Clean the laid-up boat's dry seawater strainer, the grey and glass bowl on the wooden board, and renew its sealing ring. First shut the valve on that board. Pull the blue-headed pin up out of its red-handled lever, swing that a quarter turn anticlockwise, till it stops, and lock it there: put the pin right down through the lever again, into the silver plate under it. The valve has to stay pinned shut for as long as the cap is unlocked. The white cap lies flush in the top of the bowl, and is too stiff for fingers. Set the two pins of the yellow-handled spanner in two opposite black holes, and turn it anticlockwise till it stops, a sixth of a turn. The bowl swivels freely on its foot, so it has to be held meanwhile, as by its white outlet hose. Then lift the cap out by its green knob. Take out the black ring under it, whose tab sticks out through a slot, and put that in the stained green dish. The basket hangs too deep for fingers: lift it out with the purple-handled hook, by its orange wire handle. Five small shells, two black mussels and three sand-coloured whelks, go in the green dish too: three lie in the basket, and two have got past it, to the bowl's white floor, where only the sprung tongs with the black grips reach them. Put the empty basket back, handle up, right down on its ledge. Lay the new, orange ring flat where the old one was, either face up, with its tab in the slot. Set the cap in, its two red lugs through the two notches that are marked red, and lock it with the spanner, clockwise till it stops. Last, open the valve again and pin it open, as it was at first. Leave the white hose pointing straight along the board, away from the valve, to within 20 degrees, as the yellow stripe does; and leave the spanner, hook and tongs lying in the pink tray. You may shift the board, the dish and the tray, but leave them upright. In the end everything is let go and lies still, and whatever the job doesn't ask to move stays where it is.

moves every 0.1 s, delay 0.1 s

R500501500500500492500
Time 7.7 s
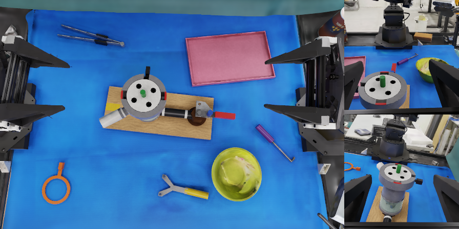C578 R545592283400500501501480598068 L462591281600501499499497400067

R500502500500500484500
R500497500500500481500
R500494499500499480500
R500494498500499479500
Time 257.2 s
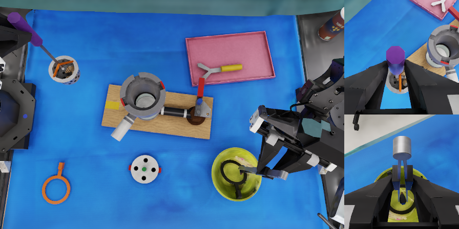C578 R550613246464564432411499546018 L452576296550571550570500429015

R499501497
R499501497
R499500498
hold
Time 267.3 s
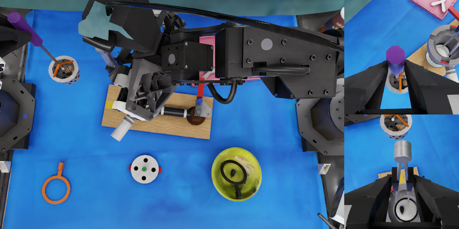C578 R481589288431569523531499595022 L452576296550571550570500429015

R501498501
hold
hold
hold
hold
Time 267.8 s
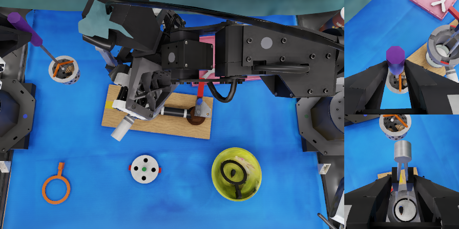C578 R481589288431569523531499595022 L452576296550571550570500429015

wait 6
R506503498501500502500
R513505497502500504500
R518507497502500506500
R518508496502499506500
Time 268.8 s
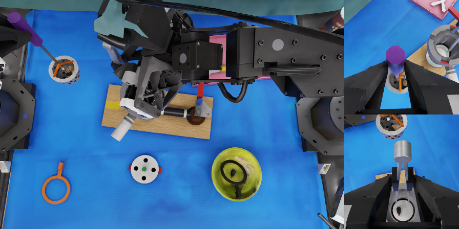C578 R484589289429565525532499595022 L452576296550571550570500429015

R512507494501499504500
R505506494
R503520495500499497500
R505534495501499495500
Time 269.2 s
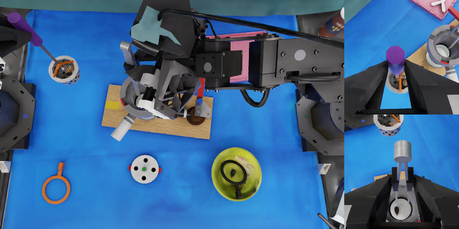C578 R488590289425561526532499595022 L452576296550571550570500429015

R504539496500499496500
R501539495
R499536495
R499537496
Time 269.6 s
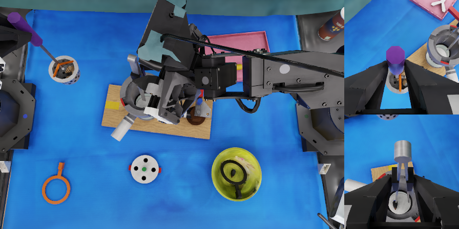C578 R489599289426563525531498595022 L452576296550571550570500429015

R499530496
R499530496501500497500
R499530496500500497500
R499530495500499497500
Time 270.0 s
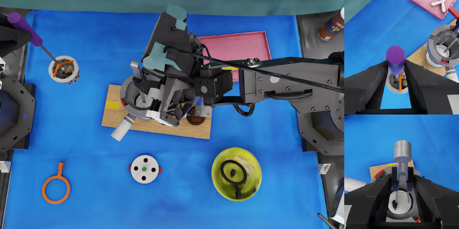C578 R489605289426562526532498595022 L452576296550571550570500429015

R499527495500499496500
R498524495500499497500
R498524495500500498500
R497524495
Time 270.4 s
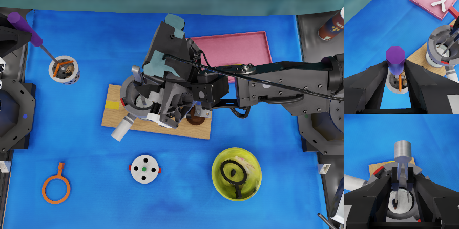C578 R489609289426562526531498595022 L452576296550571550570500429015

R497524495500499499500
R498525494
R499521495
R499518495
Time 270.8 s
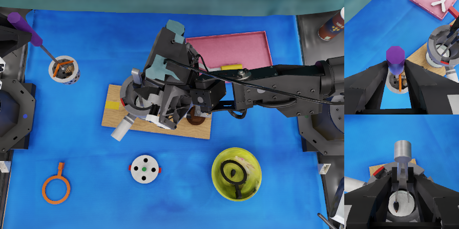C578 R488611289424560525531499595021 L452576296550571550570500429015

R499516496
R500516496500500497500
R500516496
R500515495500500497500
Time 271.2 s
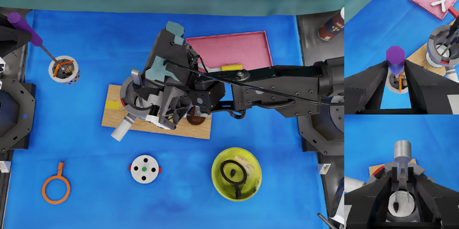C578 R488612289424560525531499595021 L452576296550571550570500429015

R501512496
R500507496
R500504499
hold
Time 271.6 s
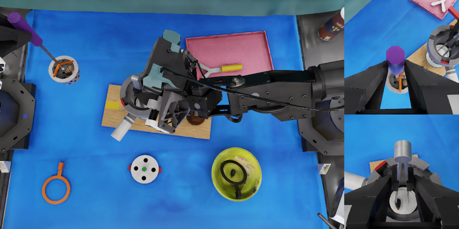C578 R488615288425561525531499595021 L452576296550571550570500429015

hold
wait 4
R502502504494500503500
R503504507489500506500
R503501509491501506500
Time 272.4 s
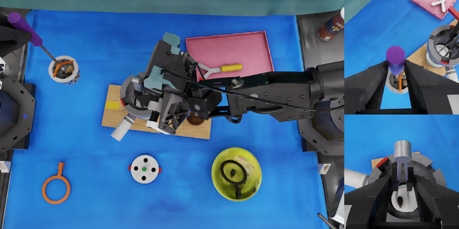C578 R488618287425562522530502595021 L452576296550571550570500429015

R502495510495502505500
R501491507498501504500
R500489504
R500489505
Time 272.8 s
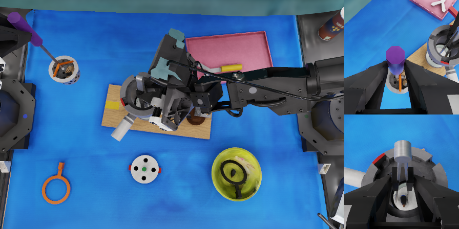C578 R489620288423561519530509595021 L452576296550571550570500429015

R501493504
R500498503
R500504501
R500505499
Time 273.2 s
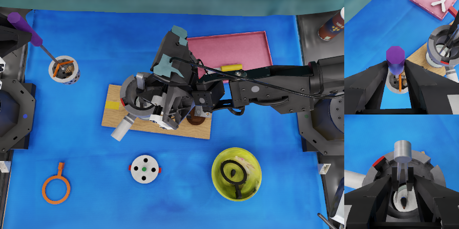C578 R489619288422560519531510595021 L452576296550571550570500429015

R499508499
R499509498
R499509498
R499509499
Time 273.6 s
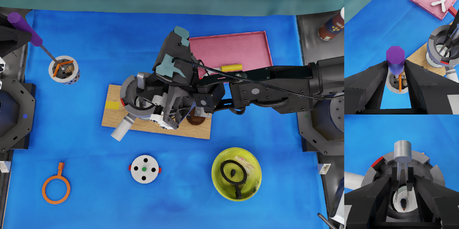C578 R489619289421558520531510594021 L452576296550571550570500429015

R499507499
R499507499
R499507499
R499507499
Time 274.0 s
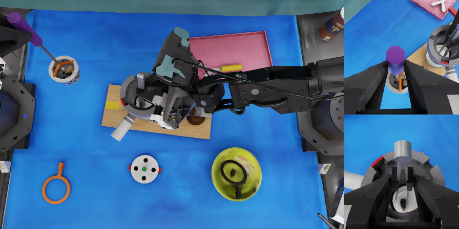C578 R489620289421558520531510595021 L452576296550571550570500429015

R500505499
R500503499
R500502499500500499490
hold
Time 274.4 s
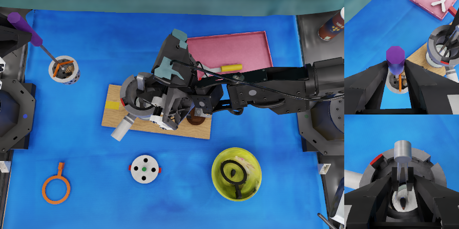C578 R489621289422559519531510594020 L452576296550571550570500429015

R500501500501499499481
R500500500501500500482
R499499500501500500482
hold
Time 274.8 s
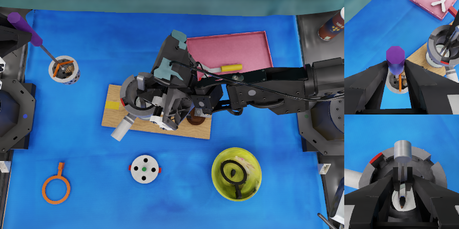C578 R489622289422560520531509595018 L452576296550571550570500429015

hold
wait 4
R496490498501500501490
R493480498502500502490
R493478495506500499490
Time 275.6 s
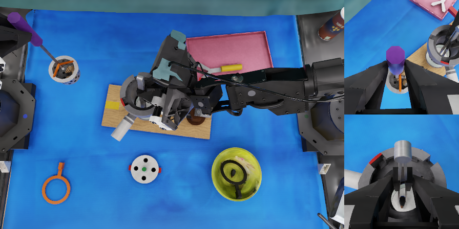C578 R489621289422560520531508595018 L452576296550571550570500429015

R495479493509500495490
R498489494506500494490
R501496496502500496490
R501498500
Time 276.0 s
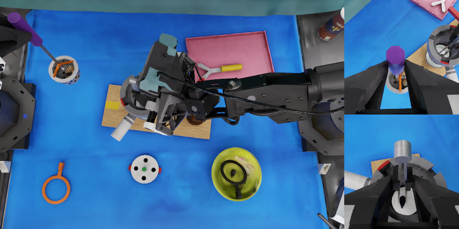C578 R487616286426563525531498595018 L452576296550571550570500429015

R499496502
R496472503499501503490
R494448504499501506490
R496433505499501506490
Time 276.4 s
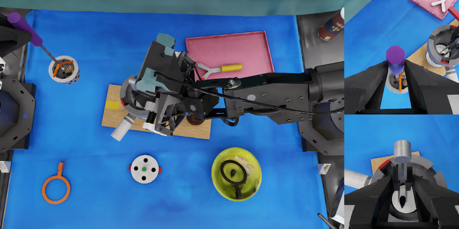C578 R487614286427564525530497595018 L452576296550571550570500429015

R500426506499501506490
R502427506499501504490
R503427507498502504490
R506451508499502502490
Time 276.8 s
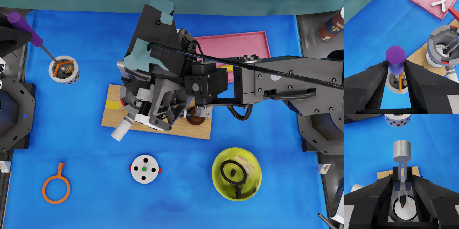C578 R486594286426563524529498596018 L452576296550571550570500429015

R508474507499502499490
R507487507
R504488507
R514487498500495503490
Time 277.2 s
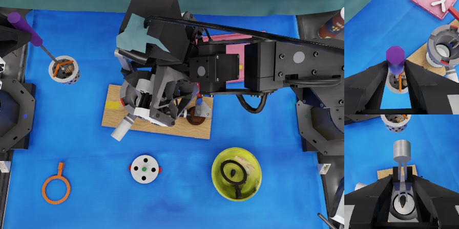C578 R487588286428565524530497595018 L452576296550571550570500429015

R525485489500488503490
R526487488499489503490
R529492486498487503490
R533498482499483503490
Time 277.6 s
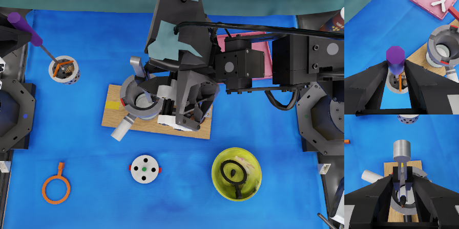C578 R494587282426565515517497598018 L452576296550571550570500429015

R525497488498488503490
R525499488498488503490
R529503485498485502490
R524501490498488502490
